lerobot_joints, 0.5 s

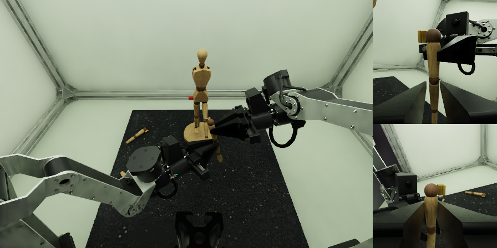R joints 15 91 65 -30 -72 -38, 283 -45 240, -8 96 -26, 95 0 -30, 16. L joints -48 97 27 74 7 -22, 268 -44 200, 56 -83 7, -78 -50 38, 19. Camera -44 9 591, 70 4 -71, 3 -100 -3
{"right_j1.pos": 14.9, "right_j2.pos": 90.6, "right_j3.pos": 64.7, "right_j4.pos": -30.1, "right_j5.pos": -72.1, "right_j6.pos": -38.3, "right_grip.pos": 18, "left_j1.pos": -48.0, "left_j2.pos": 96.9, "left_j3.pos": 27.2, "left_j4.pos": 73.7, "left_j5.pos": 7.1, "left_j6.pos": -22.2, "left_grip.pos": 22}

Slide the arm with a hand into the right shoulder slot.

{"right_j1.pos": 14.9, "right_j2.pos": 90.6, "right_j3.pos": 64.7, "right_j4.pos": -30.0, "right_j5.pos": -72.1, "right_j6.pos": -38.3, "right_grip.pos": 0, "left_j1.pos": -48.1, "left_j2.pos": 96.9, "left_j3.pos": 27.2, "left_j4.pos": 73.8, "left_j5.pos": 7.0, "left_j6.pos": -22.2, "left_grip.pos": 5}
